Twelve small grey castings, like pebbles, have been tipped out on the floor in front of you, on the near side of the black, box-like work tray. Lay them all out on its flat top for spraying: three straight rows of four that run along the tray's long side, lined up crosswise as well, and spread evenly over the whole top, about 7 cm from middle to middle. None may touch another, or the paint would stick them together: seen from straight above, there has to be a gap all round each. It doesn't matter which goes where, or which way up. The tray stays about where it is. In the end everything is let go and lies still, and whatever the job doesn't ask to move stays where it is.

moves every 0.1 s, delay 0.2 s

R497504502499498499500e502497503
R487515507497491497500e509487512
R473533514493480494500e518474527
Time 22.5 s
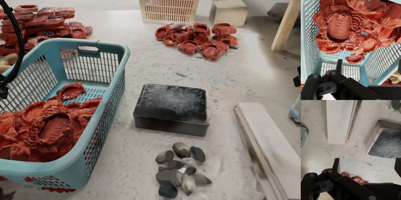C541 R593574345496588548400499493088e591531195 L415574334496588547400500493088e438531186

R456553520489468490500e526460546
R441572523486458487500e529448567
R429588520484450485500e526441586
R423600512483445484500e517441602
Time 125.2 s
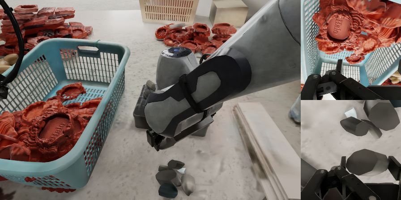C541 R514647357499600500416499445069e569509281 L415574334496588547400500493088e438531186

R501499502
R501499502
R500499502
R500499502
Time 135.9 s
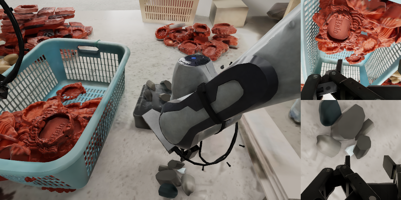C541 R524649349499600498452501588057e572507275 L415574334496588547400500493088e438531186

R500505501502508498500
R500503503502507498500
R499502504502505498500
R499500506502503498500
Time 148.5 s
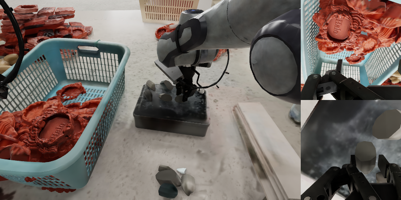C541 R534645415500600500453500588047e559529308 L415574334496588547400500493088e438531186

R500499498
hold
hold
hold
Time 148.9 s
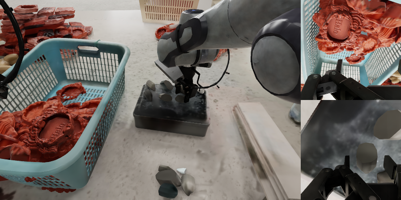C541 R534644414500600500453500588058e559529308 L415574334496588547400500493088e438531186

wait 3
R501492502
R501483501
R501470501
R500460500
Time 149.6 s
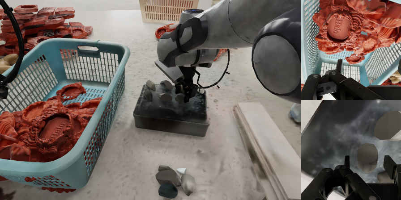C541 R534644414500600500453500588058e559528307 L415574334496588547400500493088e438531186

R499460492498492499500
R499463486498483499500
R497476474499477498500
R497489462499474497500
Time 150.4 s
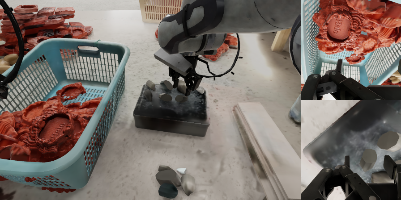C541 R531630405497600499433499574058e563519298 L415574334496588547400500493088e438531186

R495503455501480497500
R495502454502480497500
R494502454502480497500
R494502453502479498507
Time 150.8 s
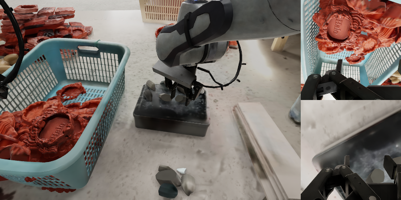C541 R528632393498600498420499561058e566515292 L415574334496588547400500493088e438531186

R494502453502479498507
R495501455502480498506
R496501455503480498500
R495501455503479498500
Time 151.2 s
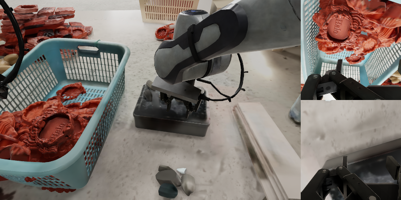C541 R525635378498600498410499544065e569511285 L415574334496588547400500493088e438531186

R495501457503479498500
R494501456503479498506
R494500457503479498506
R494500458503480498505
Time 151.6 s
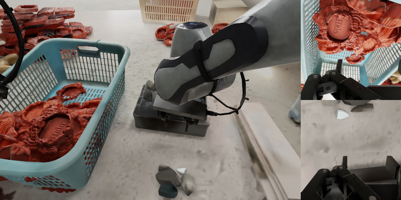C541 R523637364498600498403499526065e573508278 L415574334496588547400500493088e438531186

R493500458503480498500
R493501458503479498500
R493501460503480499500
R493503461503479499506
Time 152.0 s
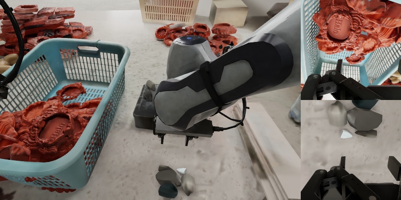C541 R520639350499600497400499507071e576506272 L415574334496588547400500493088e438531186

R493505461504479499506
R494505465504480499505
R494507470504485499500
R495507477503491499500
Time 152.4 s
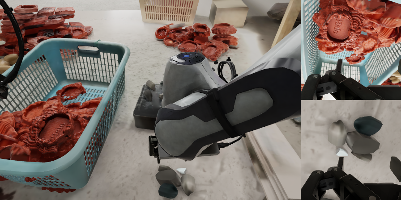C541 R517642336499600497401499487076e578505267 L415574334496588547400500493088e438531186

R496507484503495499500
R496505490503497499500
R496503494503498499500
R496502497503499499500
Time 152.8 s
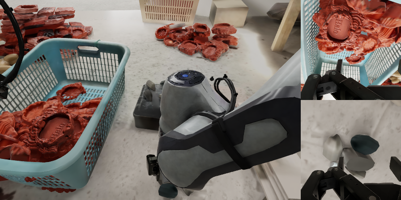C541 R516646327499600497402499478076e579504265 L415574334496588547400500493088e438531186

R495502498
R495503499
R494504499
R494505499
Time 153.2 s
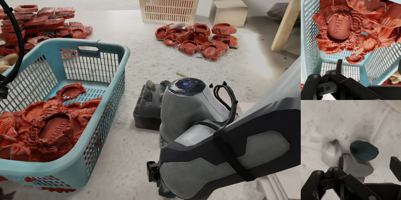C541 R516648324499600498403499476076e579504265 L415574334496588547400500493088e438531186

R494505500
R494503503
R494502505
R493501506
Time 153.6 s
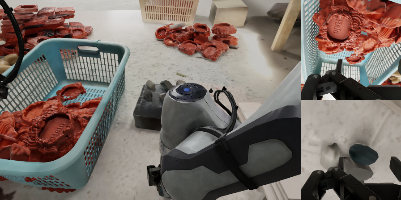C541 R516650322499600498403499476076e578504264 L415574334496588547400500493088e438531186

R493501506
R493501506
R494501506
R496501507
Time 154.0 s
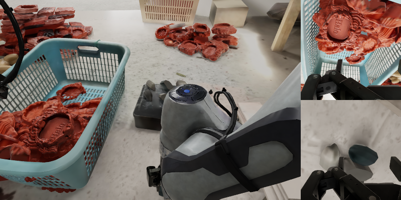C541 R516650322499600499403499477076e578504265 L415574334496588547400500493088e438531186

R498501507
R500500506
R501500504
R502500501
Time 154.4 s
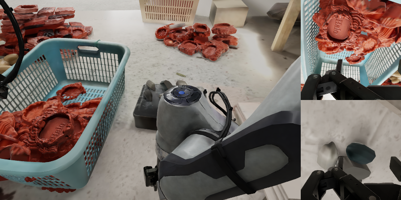C541 R514650323500600500403500477076e577504265 L415574334496588547400500493088e438531186

hold
R501499498
R501499498
R501499498
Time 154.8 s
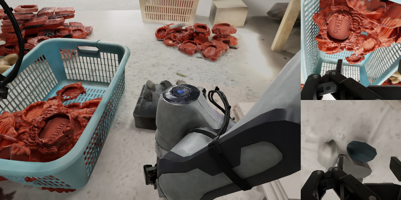C541 R514650324500600500403500477076e576505266 L415574334496588547400500493088e438531186

R502499499
R502499499
R502499499
R502499499
R502499499
R502506499
R502514499
R501523499
R500531500
R499535501
R498536502
R497533502
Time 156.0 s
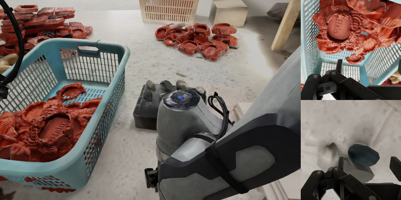C541 R515655323501600500403501477076e573505268 L415574334496588547400500493088e438531186

R497529502
R496523503
R495519503
R494515504
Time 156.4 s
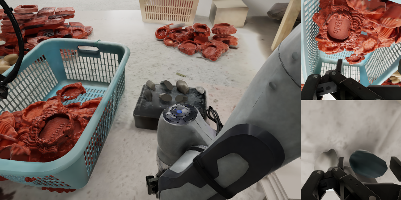C541 R516663322501600500403501477076e567508274 L415574334496588547400500493088e438531186

R494512504
R494509504
R494507504
R494505504
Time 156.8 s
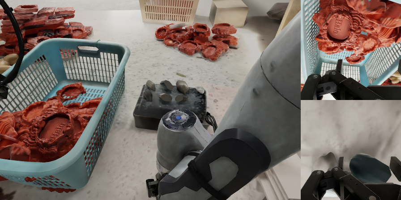C541 R516667322502600500403502477076e564509276 L415574334496588547400500493088e438531186

R495505504
R495505504
R495505504
R496505503
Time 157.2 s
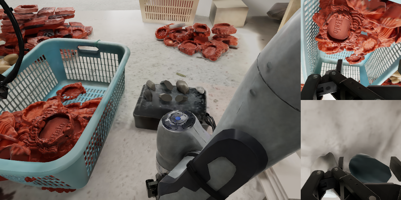C541 R516667322502600500403502477076e563510277 L415574334496588547400500493088e438531186

R497504502
R498503501499500501460
R499501500500500500460
R500499500500500500460
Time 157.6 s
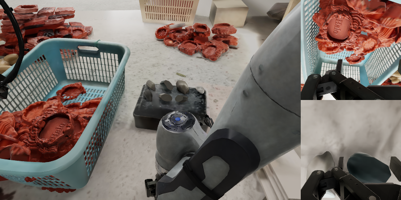C541 R515668323500600500403500477075e562510278 L415574334496588547400500493088e438531186

R501498500500500500460
R501499499500500500460
R501499499500500500460
hold
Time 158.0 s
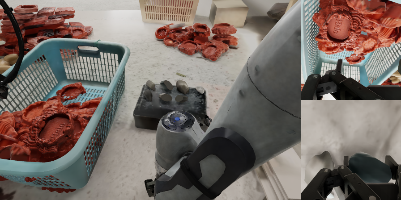C541 R515669323500600500403500477062e562511278 L415574334496588547400500493088e438531186

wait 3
R501493499
R501488499
R501478499
R501468499
R502454498
R503444498
R504440498
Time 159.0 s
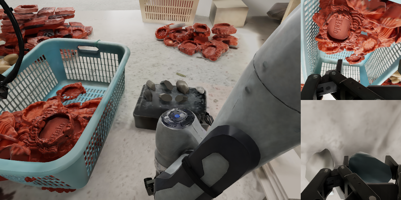C541 R514666324500600500403500477062e564509276 L415574334496588547400500493088e438531186

R505439498
R507455499
R508472499
R509487500
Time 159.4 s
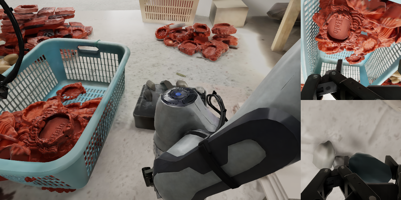C541 R513651323499600499403499477062e574505267 L415574334496588547400500493088e438531186

R509496499
R510499499
R509498500
R507497501
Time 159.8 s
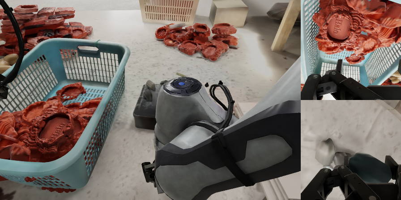C541 R513646323498600499403498476062e579504264 L415574334496588547400500493088e438531186

R505496501
R503496500
R501496500
R500497499
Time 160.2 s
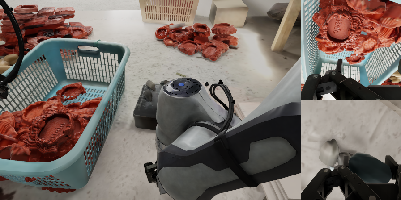C541 R515647323500600500403500477062e579504263 L415574334496588547400500493088e438531186

hold
hold
hold
hold
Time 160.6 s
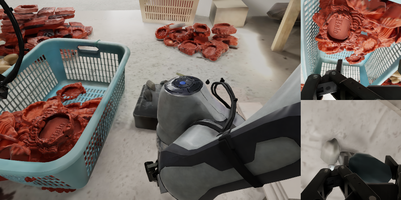C541 R515646323500600500403500477062e580504263 L415574334496588547400500493088e438531186

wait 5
R503496510
R508492519
R513486532
R517481541
R515483536
R516483538
